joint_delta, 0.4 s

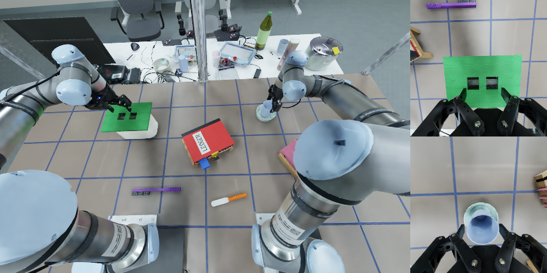R joints 77 -58 83 -117 -91 78, 693 -398 103, 0 0 -100, -100 1 0, 87. L joints -74 -107 -88 -74 91 197, 616 417 222, 0 0 -100, 0 100 0, 88. Camera 181 -34 810, 42 3 -91, -2 -100 -5

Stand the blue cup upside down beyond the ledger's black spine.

R501503504495500499501 L500500500500500500501
